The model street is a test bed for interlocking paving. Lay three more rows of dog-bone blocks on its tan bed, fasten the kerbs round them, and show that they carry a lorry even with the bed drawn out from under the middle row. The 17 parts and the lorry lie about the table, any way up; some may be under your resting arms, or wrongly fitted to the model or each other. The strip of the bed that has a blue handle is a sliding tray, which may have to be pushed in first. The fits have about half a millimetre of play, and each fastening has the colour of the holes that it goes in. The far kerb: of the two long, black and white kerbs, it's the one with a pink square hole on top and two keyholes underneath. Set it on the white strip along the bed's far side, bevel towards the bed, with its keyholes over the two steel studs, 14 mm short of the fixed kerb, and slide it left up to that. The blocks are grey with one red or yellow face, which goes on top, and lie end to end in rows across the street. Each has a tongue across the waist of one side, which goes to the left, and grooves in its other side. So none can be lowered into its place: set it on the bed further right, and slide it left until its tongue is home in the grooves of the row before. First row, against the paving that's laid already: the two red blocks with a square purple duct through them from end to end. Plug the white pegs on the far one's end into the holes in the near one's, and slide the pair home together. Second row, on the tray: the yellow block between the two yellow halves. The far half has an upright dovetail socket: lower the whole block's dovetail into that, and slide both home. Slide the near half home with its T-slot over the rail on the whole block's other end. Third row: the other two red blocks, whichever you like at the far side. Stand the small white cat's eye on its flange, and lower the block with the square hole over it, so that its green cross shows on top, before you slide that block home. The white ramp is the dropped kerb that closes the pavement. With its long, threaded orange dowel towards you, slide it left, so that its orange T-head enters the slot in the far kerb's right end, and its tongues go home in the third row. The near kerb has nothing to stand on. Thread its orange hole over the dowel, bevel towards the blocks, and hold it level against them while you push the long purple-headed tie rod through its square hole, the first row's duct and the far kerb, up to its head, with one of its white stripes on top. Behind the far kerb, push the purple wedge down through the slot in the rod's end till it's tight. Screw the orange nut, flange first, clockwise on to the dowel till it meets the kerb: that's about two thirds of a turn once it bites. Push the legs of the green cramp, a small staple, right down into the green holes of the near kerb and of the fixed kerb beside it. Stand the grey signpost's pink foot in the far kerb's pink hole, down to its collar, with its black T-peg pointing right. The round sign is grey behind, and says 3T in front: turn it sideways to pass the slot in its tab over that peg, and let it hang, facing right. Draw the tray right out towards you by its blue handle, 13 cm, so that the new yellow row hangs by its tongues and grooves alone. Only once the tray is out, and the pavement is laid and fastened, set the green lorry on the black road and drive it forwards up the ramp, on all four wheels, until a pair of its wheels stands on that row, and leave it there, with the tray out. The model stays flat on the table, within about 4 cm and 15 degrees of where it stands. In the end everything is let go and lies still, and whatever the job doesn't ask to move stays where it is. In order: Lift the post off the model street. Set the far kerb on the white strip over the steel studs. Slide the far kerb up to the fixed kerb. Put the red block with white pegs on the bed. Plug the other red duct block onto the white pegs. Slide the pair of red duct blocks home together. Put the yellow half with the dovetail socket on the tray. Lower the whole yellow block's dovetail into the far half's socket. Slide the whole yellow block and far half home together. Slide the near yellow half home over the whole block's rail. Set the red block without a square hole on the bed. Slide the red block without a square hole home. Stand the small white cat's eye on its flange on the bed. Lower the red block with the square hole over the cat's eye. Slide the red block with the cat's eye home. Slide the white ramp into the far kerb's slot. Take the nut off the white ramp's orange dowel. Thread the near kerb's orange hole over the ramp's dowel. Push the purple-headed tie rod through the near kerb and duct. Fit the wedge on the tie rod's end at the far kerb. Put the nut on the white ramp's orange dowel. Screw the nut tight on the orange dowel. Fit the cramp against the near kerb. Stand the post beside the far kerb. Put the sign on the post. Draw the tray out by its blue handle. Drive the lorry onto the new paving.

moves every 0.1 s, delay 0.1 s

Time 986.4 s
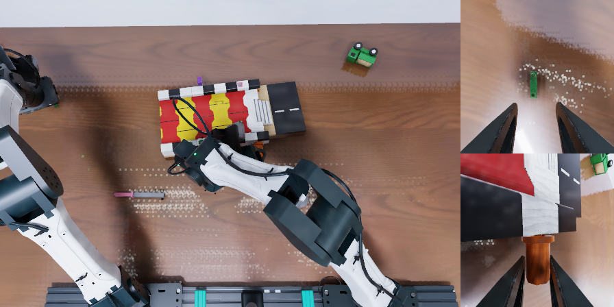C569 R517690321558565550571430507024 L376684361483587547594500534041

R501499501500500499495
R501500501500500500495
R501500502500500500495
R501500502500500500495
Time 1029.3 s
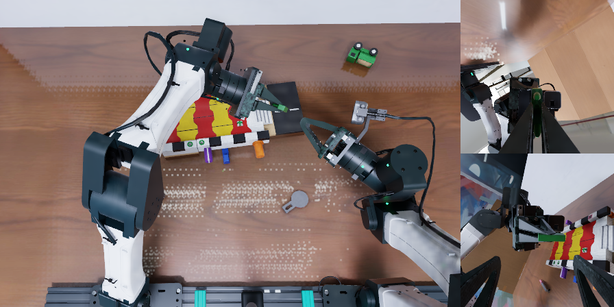C569 R533644320424498565532586539074 L525648330591535478537455581009

L497466490506501494492
L497466491506501494492
L497469491505501495492
L497478492503501496492
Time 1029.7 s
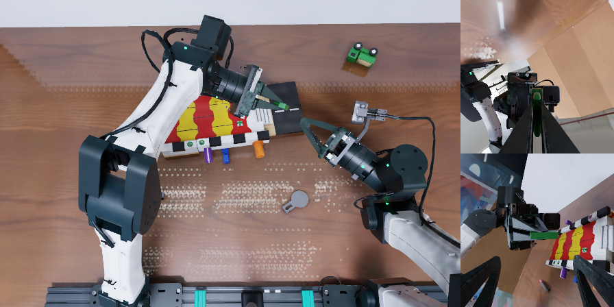C569 R533644320424498565532586539074 L525645329592534479536452580009

L497484494502501497492
L497487495
L497490496501500498492
L497493497
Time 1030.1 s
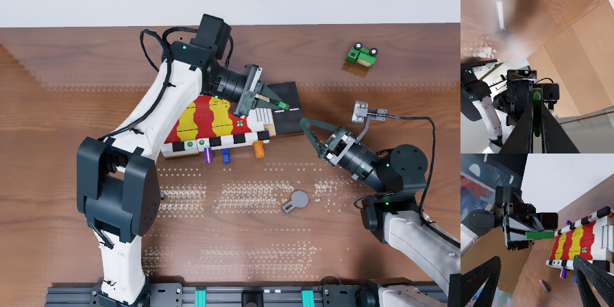C569 R533644320424498565532586539074 L525644329592534479536452580009

L498496498500500499492
L498499498
L498499499499500500492
L497499499
L497499499
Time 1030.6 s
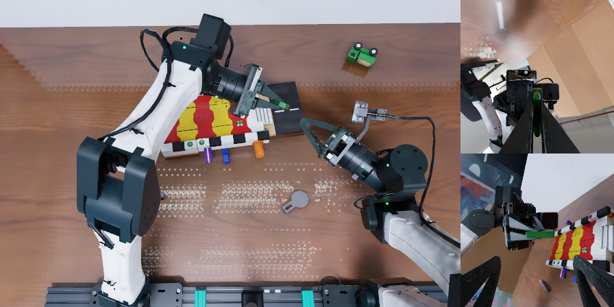C569 R533644320424498565532586539074 L525644329592534479536452580009

L498499500
L498499500
L498499500
L498499500
L498499500
L498499500
L498499500
L498499500
L498499500
L498499500
L498499500
R492500507 L499499500
R486500512 L499499499
R485498515 L499499500
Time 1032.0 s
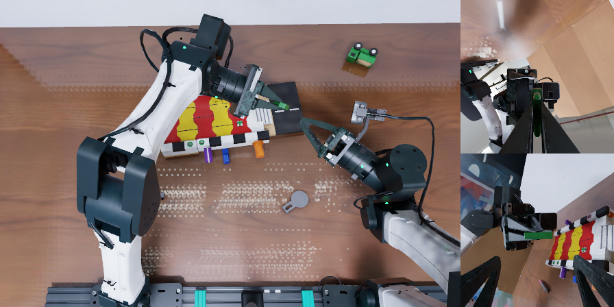C569 R532645321424500565532587538074 L525644329592534479536452580009

R485490516504500501500 L498499500
R486488516505500501500 L498499500
R487490514503500501500
R489491512
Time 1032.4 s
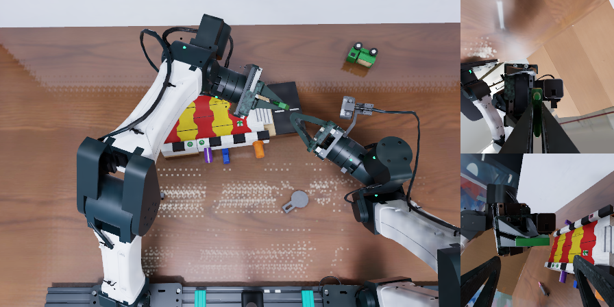C569 R528646324424500565532587538074 L525644329592534479536452580009

R490489510
R490489510
R489489510
R489490511
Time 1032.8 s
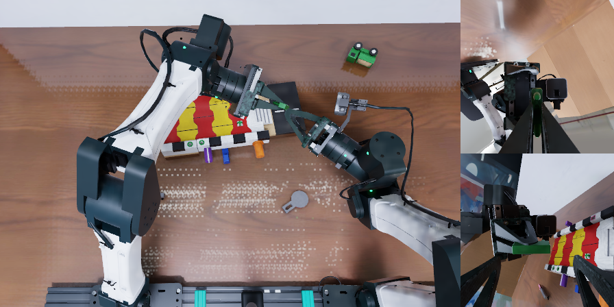C569 R526646327424500565532587538074 L525644329592534478537453580009

R492491509
R494491506
R495490505
R495490504
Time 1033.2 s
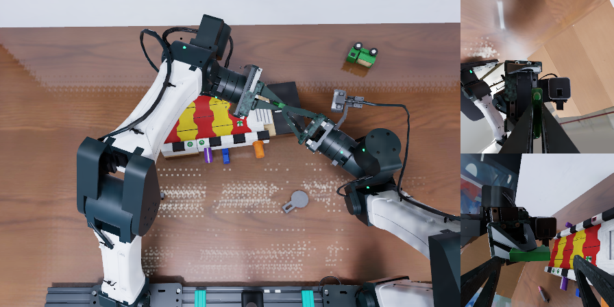C569 R525646328424500565532587537074 L525644329591534478537452580009

R495490504
R495490504
R495490504
R495490504
R495490504
R495490504
R496493503
R497497501
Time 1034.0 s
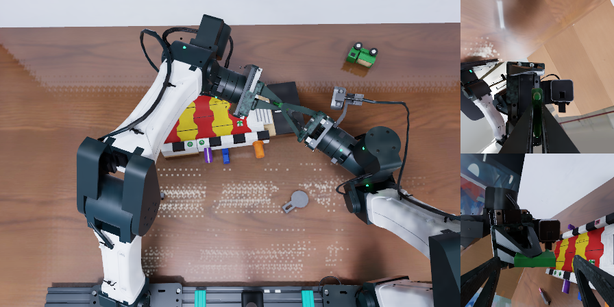C569 R524644329424498565531586539074 L525644328592534478537452580009

R498499501
hold
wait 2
R497501501
R495502501501501500500
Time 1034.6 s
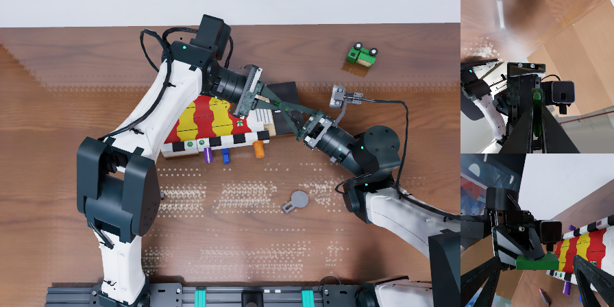C569 R524644329424498565531586540074 L525644328592534478537452580009

R496502500
R498501500
hold
hold
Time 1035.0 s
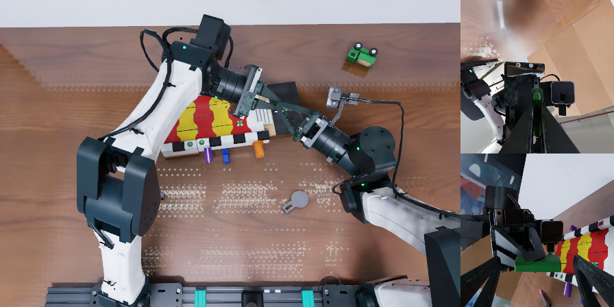C569 R522644329424497565531586540074 L525644328592534478537452580009

hold
hold
R500502499
R500502499
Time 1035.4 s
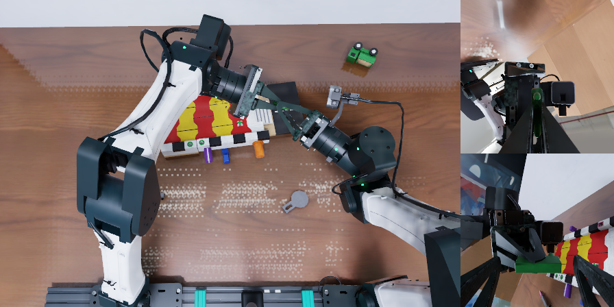C569 R522644329425497566532586540074 L525644328592534478537452580009

R500503499
R500502499
R501502499
R501502499
R500503499
R500502499
R501502499500500500460
R501502499500500500460
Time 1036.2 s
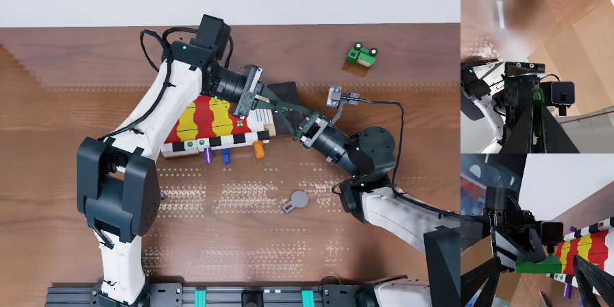C569 R522644329425497566531586540064 L525644328592534478537452580009

R500503499499500500460
R500505499499500499460
R500506499499500498460 L501502500
R500506499499500498460 L501502500
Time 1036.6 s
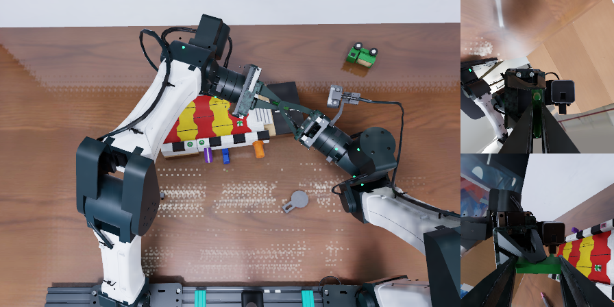C569 R522643329425496566530586541043 L525643328592532478536451579009

R500506499 L501502500
R500506499 L501502500
R500506499 L501502500
R501506499
R500505499
R500505499
R501505499 L500502501
R500505499
R500505499
R500505499
R500505499
R500505499
R500505499
R501505499 L499501501500499501524
R500504499 L499501501500499501524
R500501499501500499462 L500498498500501499516
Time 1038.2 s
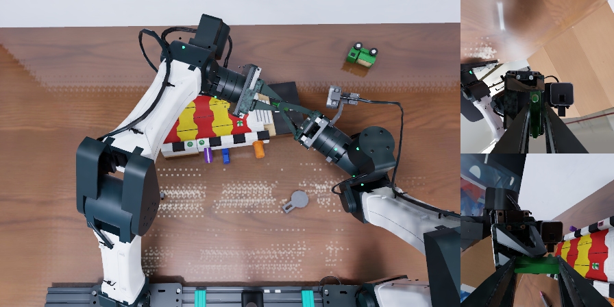C569 R522645330425498566532586540039 L525645329591536480536453581024

R500498499501500502462 L501494496501503496500
R501498499500500503462 L502493495501503495500
R501498499499500503490 L502492495501503494500
R501498498499500503490 L493489497501504494500
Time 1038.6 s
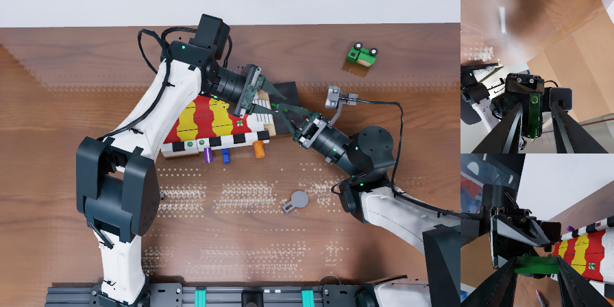C569 R522645330425498566534585541039 L524646330591538481536455582032

R501497498499500503490 L486487497501504494500
R501497498499500503490 L484484502505504493500
R501497498499500503490 L488486508508503491500
R501497498499500503490 L490489507507504491500
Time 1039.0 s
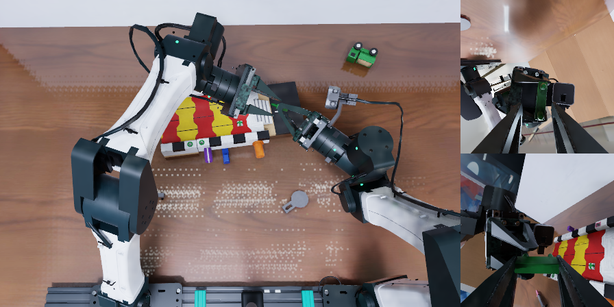C569 R522645330425498566534585541039 L521644329590539480537459584032

R501497498499500503490 L492491504505504492500
R501497498498500503490 L492491505505504491500
R501499498498500503490 L492491506505504491500
R501499499 L492492506504503491500
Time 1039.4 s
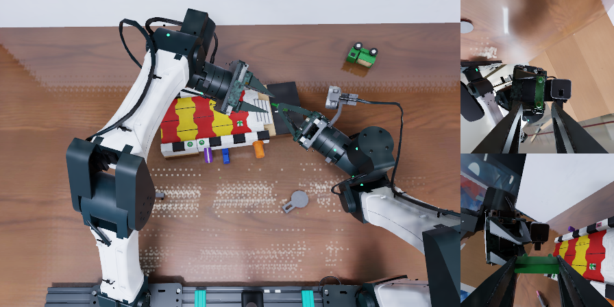C569 R522645330425498566533585541039 L517642329589540480537458583032

L493492507505503491500
L494491506504503491500
L497492506504503491500
L499494505505503491500
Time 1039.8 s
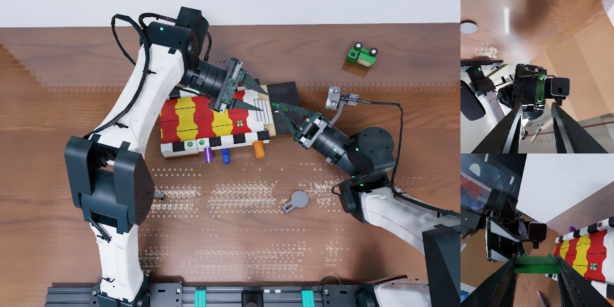C569 R522645329425497566532585541039 L515641330589540480538458582032

L500494504504503491500
L500494504503503491500
L500494504503502491500
L501495504503502491500
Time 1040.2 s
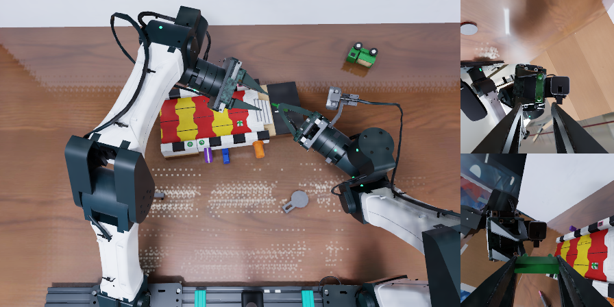C569 R522645329425497566531586540039 L515641330589540479539457581032

L500495503502502491500
L500495503501502491500
L500495503501502491500
L500495503501502491500
L500495503502502491500
L500495503502502491500
L500495503501502491500
L500495503501502491500
L490493503509501494510
L479492503516500497510
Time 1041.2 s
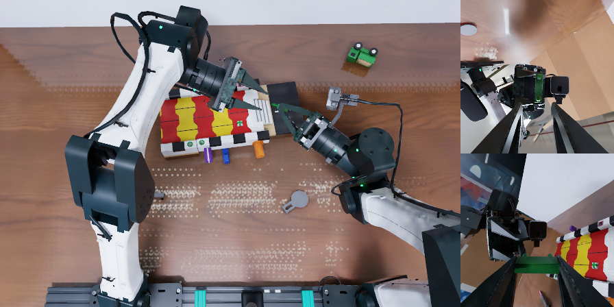C569 R522645329425497566531586540039 L515641330589540480538456581034

L469492501522499501505
L465485498527500503500
L465482495529501505500
L466485494529502506500
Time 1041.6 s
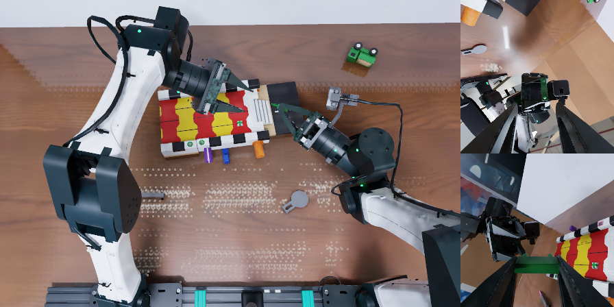C569 R522645329425497566531586540039 L505642331587549490539446575041

R492492509497500497490 L467491494526502507500
R483484519493501495490 L469494494524503508500
R481469522498501496490 L475495495520503506500
R475459526504502495490 L477495495520504506500
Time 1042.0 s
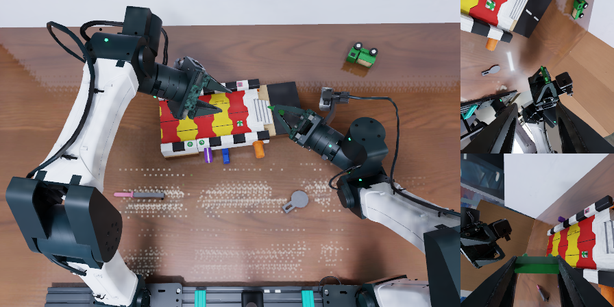C569 R520650332425510565535590526039 L494640330581559504544436563041

R472469529501502493490 L477495494519504506500
R470479530499502492490 L477495493519504507500
R468489530498502490490 L474494492520504508500
R466500527495502488490 L472495491520504509500
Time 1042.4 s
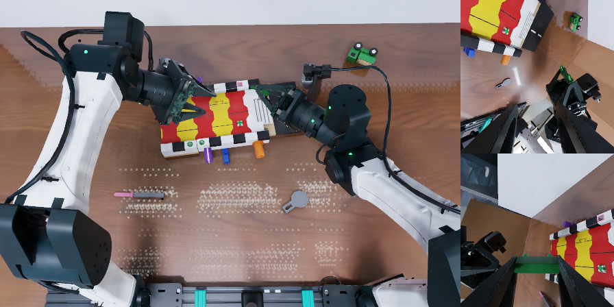C569 R511645340426520564542589520039 L487640329574566514550432553041

R470499522497502489490 L476496492518504508500
R468497519498501487490 L474497492518504510500
R466499518497501485490 L471499490519504513500
R472495515500500489490 L477498492515505510500
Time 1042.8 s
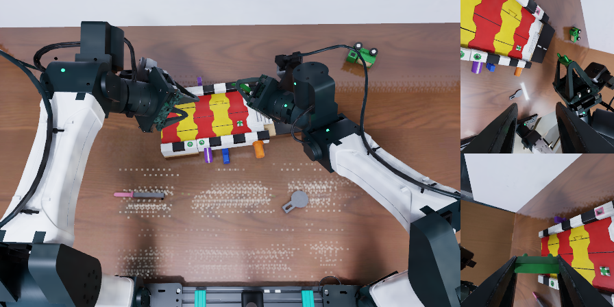C569 R501651345430539560554584508039 L478639327566571526557431544041

R472497511500500487490 L475498490516505512500
R471501507498500484490 L472501489517505514500
R464502503498498481490 L465502485518504517500
R464502500499496480490 L463501485519503519500
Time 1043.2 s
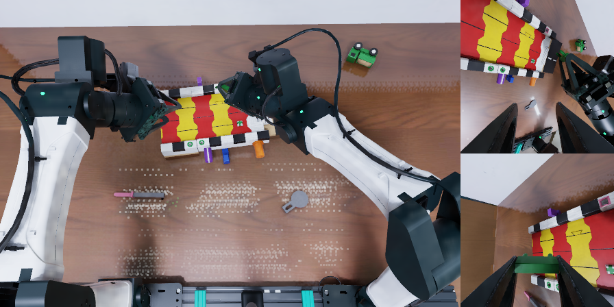C569 R492655345438556554568574501039 L468640324554575538566434536041

R469501497500496480490 L463503484517503521500
R472500495500496480490 L463505483515503522500
R475500491501495479490 L462507482514503524500
R477499489502494479490 L461507482513503525500
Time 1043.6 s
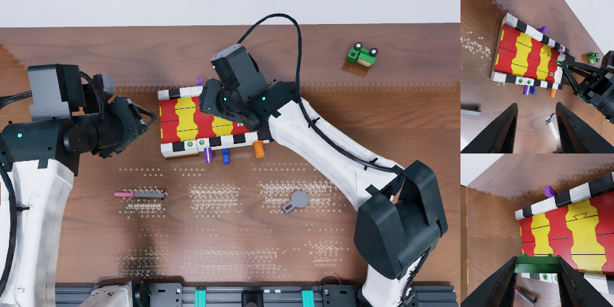C569 R483660341450575545583556499039 L456640319536577552577444530041

R481499486502493479490 L462508480511503525500
R484498484502492480490 L462508480510503526500
R486498483502492480490 L463509478508502526500
R487499483502491480490 L463510477507501527500
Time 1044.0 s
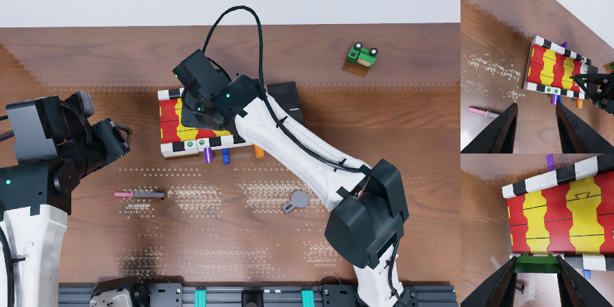C569 R478663333467587536594534504039 L443641313515576563587460528041

R489502485502491480490 L464511476505501527500
R491505487501492481490 L466511476503501526500
R493503494502494487490 L476509483501502520500
R494507501502496491490 L480509486499503518500
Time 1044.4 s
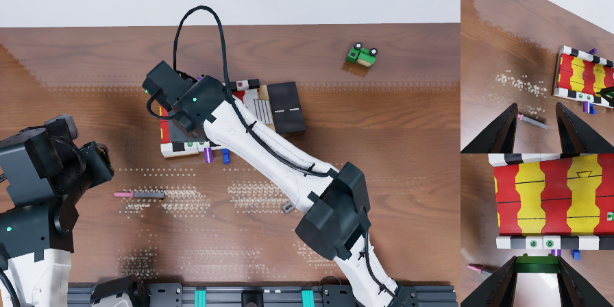C569 R476666326484594529599513511039 L432643305492572569592479532041

R497510503501498493490 L483509487498503516500
R498512502500499494490 L484509486498502515500
R498513501499498494490 L486507489499503514500
R497507500500498496490 L491506492498504511500
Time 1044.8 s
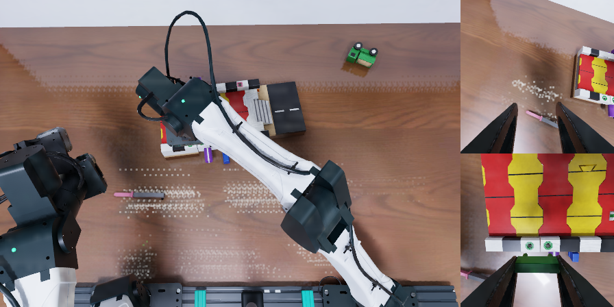C569 R476671326492596527599505512039 L426645301479569569593492536041

R496504501 L496506496497505507500
R496502500 L500506499497506505500
R496504500 L501506500497506503500
R499508498 L502506500497506503500
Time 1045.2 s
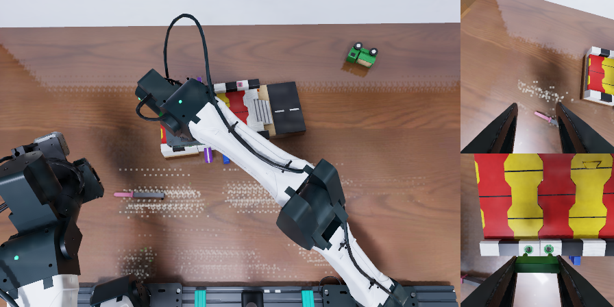C569 R476674326492596527599504512039 L423645299474568569593498537041

R499508497 L503505500498506502500
R500505497 L503505500498506502500
R499500498 L503505500498507502500
R499496497 L503505501498507502500
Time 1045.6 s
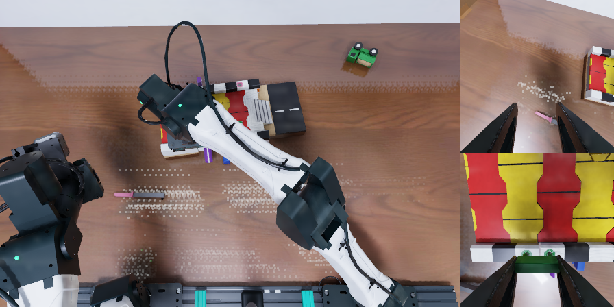C569 R476678326493596526599503512039 L423645299473568569593498538041

R498493498 L504505501498507502500
R498493498 L504505501498507502500
R498493498 L504505501498507502500
R498493498 L504505501498507502500
R498493498 L504505501498507502500
R498493498 L504505501498507501500
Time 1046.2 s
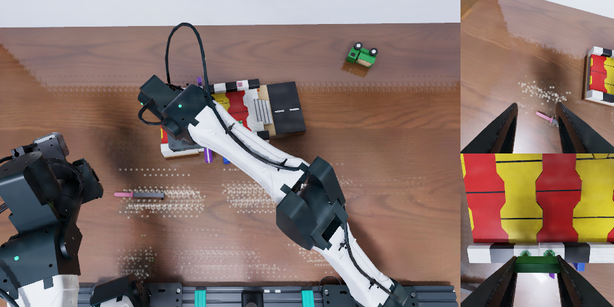C569 R476678326494596526599503512039 L423645299473568569593499538041

R498493498 L504504501498506501500
R498493498 L504502501499505500500
R499493499 L504502501499504500500
R500494500 L504502501499504500500
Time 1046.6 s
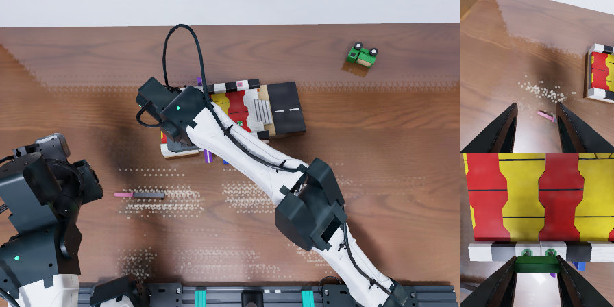C569 R475678326494596526599502514039 L423646299473568568593500536041

R501494501 L504502501499504500500
R500494501 L504502501499504500500
R500493501 L504502501499503500500
R500493501 L504502501499503500500
R500493501 L504502501499503500500
R500493501 L504502501499503499500
R501496502 L504502501499503499500
R502498503 L505502501499504499500
R504500504 L504502501499504500500
R504499503 L504502501499503500500
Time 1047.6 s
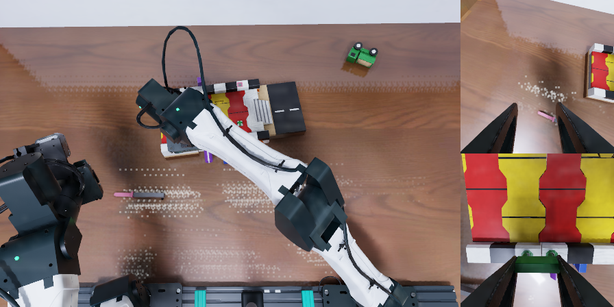C569 R475680326495596526599502515039 L423646299474568568594501535041

R503499503 L504502501499503500500
R502501503 L504502501499503500500
R502503504 L504502501499503499500
R503503504 L504502501499503499500
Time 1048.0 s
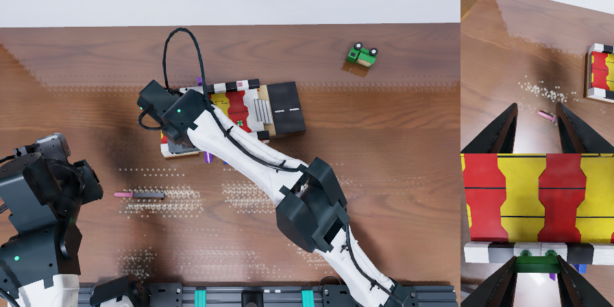C569 R476680326494596527599502515039 L423646299474568568594501535041

R503503503 L504502501499503499500
R502501504 L504502501499503500500
R502499504 L504502501499503500500
R502499504 L503502501499503500500
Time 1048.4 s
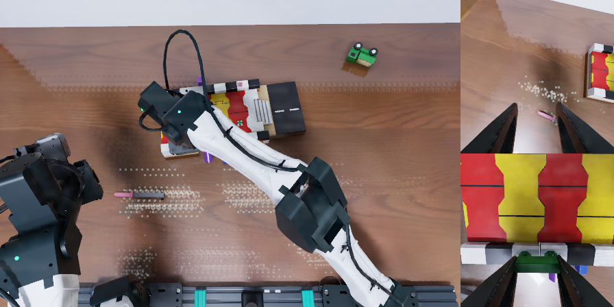C569 R476681325494596527599502515039 L423646299474568568594501535041

R502499504 L503502501
R502498504 L503502501499503500500
R502498504 L503502501499503500500
R502498504 L503502501499503500500
R502498504 L504502501499503499500
R502498504 L504502501499503499500
R502498504 L503502501
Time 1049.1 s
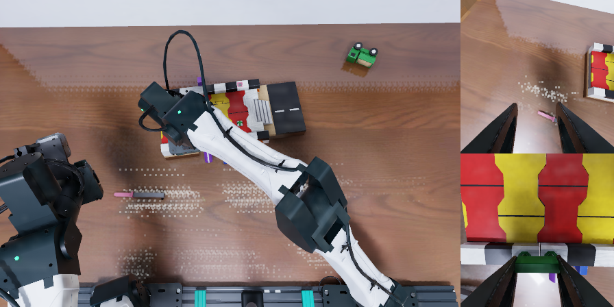C569 R476681325494596527599502515039 L423646299474568569594501535041

R502498504 L503502501
R502498504 L502502501
R502497504 L502502500
R501500503 L502502500
R499502501 L502502500
R499504501 L502502500
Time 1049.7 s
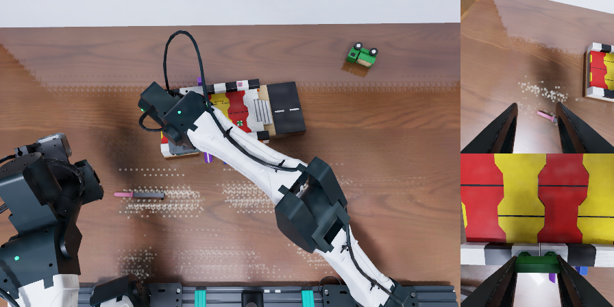C569 R476681325494596527599502515039 L423646299475568569594501534041

R500505501 L502502500
R500505501 L501502500
R500507501 L501502500
R500510500 L501502500
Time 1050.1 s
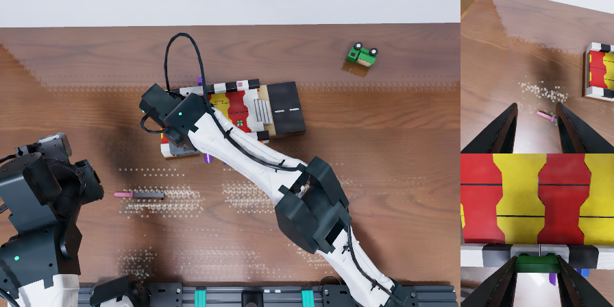C569 R476682325494596527599502515039 L423646299475568569594501533041

R500512500 L501502500
R501512500 L501502500
R501512500 L501502500
R501512500 L501502500
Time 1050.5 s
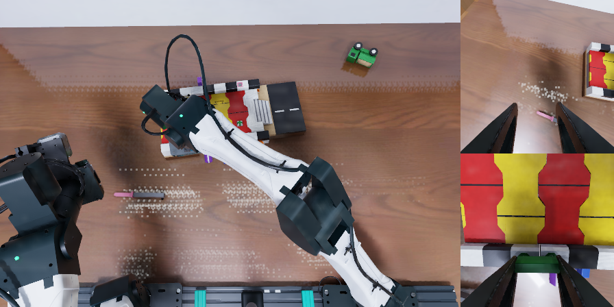C569 R476682325493596528599503515039 L423646299475568569594501533041

R500512500 L501502500
R500512500
R501512500
R500512500
